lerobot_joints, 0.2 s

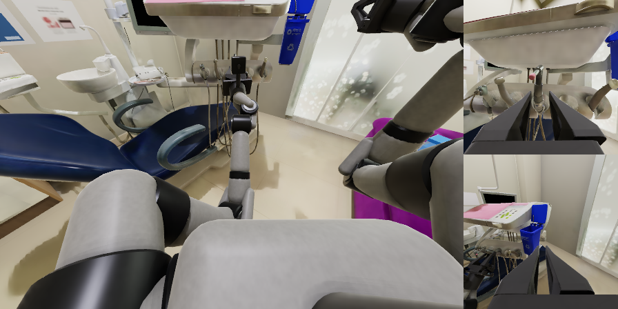R joints -32 16 38 -143 53 82 0, 533 -249 1040, 97 25 8, 25 -97 0, 11. L joints 6 -28 -23 -118 -34 10 7, 639 45 888, 89 9 44, 8 -100 4, 31. Torso joints 280. Base. Camera 65 59 1017, 70 -1 -72, -1 -100 0
{"right_j1.pos": -31.6, "right_j2.pos": 15.9, "right_j3.pos": 37.8, "right_j4.pos": -142.5, "right_j5.pos": 53.4, "right_j6.pos": 81.6, "right_j7.pos": 0.4, "right_grip.pos": 12, "left_j1.pos": 6.2, "left_j2.pos": -28.4, "left_j3.pos": -22.9, "left_j4.pos": -117.5, "left_j5.pos": -34.0, "left_j6.pos": 10.5, "left_j7.pos": 7.5, "left_grip.pos": 35, "t1.pos": 280.0, "forward.pos": 0.0, "left.pos": 0.0, "turn_left.pos": 0.0}

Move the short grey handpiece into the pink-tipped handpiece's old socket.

{"right_j1.pos": -31.6, "right_j2.pos": 15.9, "right_j3.pos": 37.8, "right_j4.pos": -142.5, "right_j5.pos": 53.4, "right_j6.pos": 81.6, "right_j7.pos": 0.4, "right_grip.pos": 13, "left_j1.pos": 9.5, "left_j2.pos": -26.3, "left_j3.pos": -26.5, "left_j4.pos": -119.2, "left_j5.pos": -34.3, "left_j6.pos": 10.6, "left_j7.pos": 9.6, "left_grip.pos": 36, "t1.pos": 280.0, "forward.pos": -0.1, "left.pos": 0.0, "turn_left.pos": 0.0}
